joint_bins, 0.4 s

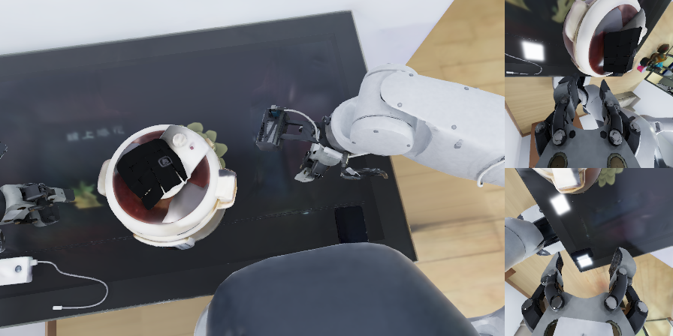R joints 53 -50 -32 -108 31 -9 65, 379 -98 381, 9 29 -95, 92 -39 -3, 89. L joints -94 -46 108 -102 -79 -1 -60, 360 368 383, 16 -44 -88, 31 -83 47, 34. Camera 189 33 1027, 27 -4 -96, -15 -99 0

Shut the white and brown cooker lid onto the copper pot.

128 128 128 128 128 128 128 190 125 129 132 130 129 126 124 73
